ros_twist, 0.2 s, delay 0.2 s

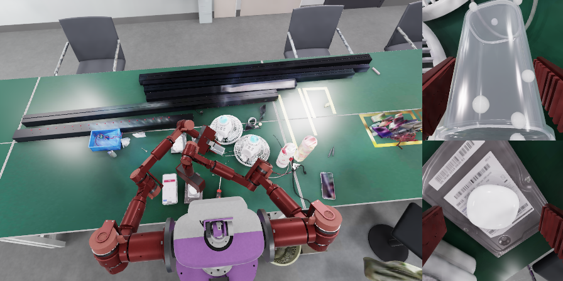R 322 100 79, -7 -2 -100, -71 -70 7, 71. L 573 -58 31, -18 -66 -73, -80 53 -28, 53. Camera -98 21 1300, 50 -3 -87, -9 -100 -1

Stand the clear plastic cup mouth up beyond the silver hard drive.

right_twist: {linear: {x: 0.002, y: 0.002, z: 0.005}, angular: {x: 0.00, y: -0.02, z: 0.01}}
right_gripper: {position: 0.072}
left_twist: {linear: {x: 0.000, y: 0.000, z: 0.000}, angular: {x: 0.00, y: 0.00, z: 0.00}}
left_gripper: {position: 0.047}
